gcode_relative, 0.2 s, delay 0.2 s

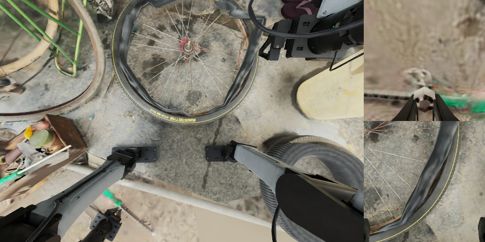R 274 -256 304, 45 -1 -89, -2 -100 0, 98. L -254 292 -38, 7 -2 -100, 47 88 1, 17. Camera 55 1 561, 17 -1 -98, -1 -100 1

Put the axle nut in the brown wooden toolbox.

T2 G91 G1 X30.1 Y30.6 Z35.5 A0.4 B1.5 C-3.1 S1.0
